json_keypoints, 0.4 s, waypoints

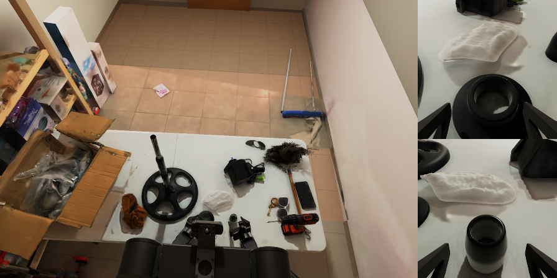R 315 -149 40, 85 39 -35, 42 -91 1, 74. L 308 39 33, 77 -52 -38, -56 -83 -1, 71. Camera -103 -7 1474, 56 2 -83, 6 -100 1
{"right": {"points": [212.9, -195.7, 81.8, 295.5, -106.3, 39.3, 334.9, -192.0, 40.5]}, "left": {"points": [216.2, 100.7, 78.7, 282.7, 1.1, 32.7, 333.7, 76.0, 33.7]}}

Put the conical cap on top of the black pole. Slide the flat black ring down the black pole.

{"right": {"points": [232.4, -187.2, 69.7, 314.2, -97.1, 26.5, 354.5, -183.3, 28.0]}, "left": {"points": [233.7, 86.1, 68.3, 299.6, -14.1, 22.3, 351.3, 61.5, 22.9]}}
